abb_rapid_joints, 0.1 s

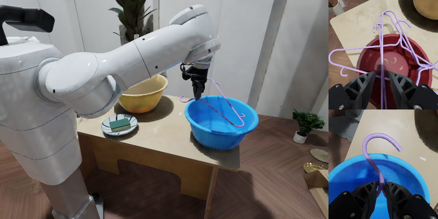R joints 32 -43 -50 -70 27 -20 70, 498 -362 236, 4 6 -100, 89 45 7, 14. L joints 7 -15 -2 -64 -40 40 -57, 481 504 186, 36 -20 -91, -48 -88 0, 23. Camera -286 -516 637, 79 33 -51, 38 -92 0
T_ROB_R: MoveAbsJ [31.7,-43.0,-50.3,-70.1,27.4,-19.7,69.7], vmax, fine, tool0;
T_ROB_R: g_MoveTo 14.2;
T_ROB_L: MoveAbsJ [7.3,-14.7,-2.3,-63.9,-39.7,40.3,-57.1], vmax, fine, tool0;
T_ROB_L: g_MoveTo 22.9;

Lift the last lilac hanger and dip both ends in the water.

T_ROB_R: MoveAbsJ [33.9,-43.8,-48.2,-70.5,30.3,-17.0,70.4], vmax, fine, tool0;
T_ROB_R: g_MoveTo 0.0;
T_ROB_L: MoveAbsJ [3.3,-12.9,-2.9,-65.6,-36.0,42.6,-61.6], vmax, fine, tool0;
T_ROB_L: g_MoveTo 24.0;
